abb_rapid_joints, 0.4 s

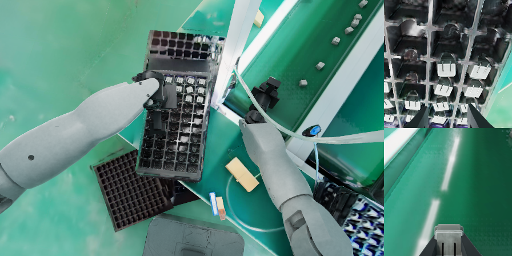R joints -46 -10 74 32 -72 19 -36, 832 -154 6, 91 -28 -30, -29 -96 0, 17. L joints 57 47 -73 -92 -40 -33 75, 627 212 174, 18 4 -98, -20 98 0, 32. Camera 404 68 918, 20 5 -98, 19 -98 -1
T_ROB_R: MoveAbsJ [-45.6,-10.3,73.5,31.9,-71.6,18.9,-36.0], vmax, fine, tool0;
T_ROB_R: g_MoveTo 17.4;
T_ROB_L: MoveAbsJ [57.1,46.9,-72.6,-92.1,-39.7,-32.9,74.6], vmax, fine, tool0;
T_ROB_L: g_MoveTo 32.2;

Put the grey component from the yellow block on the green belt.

T_ROB_R: MoveAbsJ [-45.9,-10.0,73.4,31.3,-71.7,19.0,-36.3], vmax, fine, tool0;
T_ROB_R: g_MoveTo 11.4;
T_ROB_L: MoveAbsJ [56.8,46.7,-72.6,-92.1,-40.0,-32.5,74.2], vmax, fine, tool0;
T_ROB_L: g_MoveTo 31.8;
